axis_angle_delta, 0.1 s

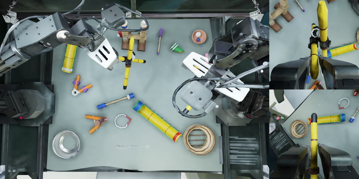R 25 -183 362, -43 5 -90, 64 73 -26, 13. L 148 62 291, -6 -44 -90, -72 -60 34, 12. Camera 3 -2 854, 7 0 -100, 0 -100 0

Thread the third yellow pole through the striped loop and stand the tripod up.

right position: -2.4 -0.5 1.5; rotation: 0.78 0.02 0.63 3.3; gripper: 0.0
left position: 1.1 0.0 -1.6; rotation: 0.32 -0.81 -0.49 5.8; gripper: 0.0
